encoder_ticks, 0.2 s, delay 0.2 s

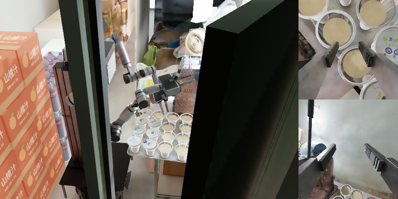R joints 132 -98 -88 -104 24 51 -19, 588 -161 478, 92 37 15, 37 -93 -1, 52. L joints -117 -117 143 -88 0 101 -19, 447 -13 118, 31 -27 -91, -64 -77 1, 38. Camera 493 -1561 1277, -8 82 -56, 99 10 0
3551,935,1042,868,2322,2632,1826,52,721,720,3676,1049,2053,3199,1835,38

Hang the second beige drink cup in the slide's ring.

3550,931,1039,868,2320,2632,1827,52,647,717,3614,1194,2018,3099,1875,36
